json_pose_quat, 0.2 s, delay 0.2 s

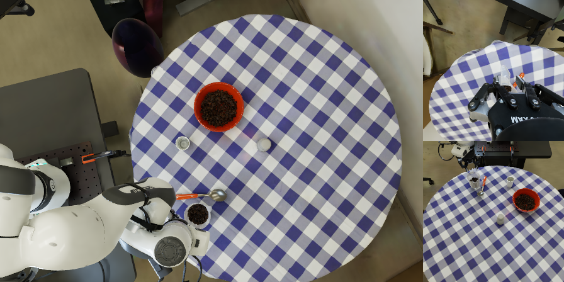R 376 -209 87, 0 1 -100, -30 95 1, 52. Camera 512 -52 1332, 1 6 -100, 97 -25 0
{"arm": {"position": [0.376, -0.209, 0.087], "rotation": [0.001, -0.154, 0.988, 0.004], "gripper": 0.052}}

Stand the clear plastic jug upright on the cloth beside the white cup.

{"arm": {"position": [0.377, -0.212, 0.075], "rotation": [0.001, -0.160, 0.987, 0.001], "gripper": 0.000}}
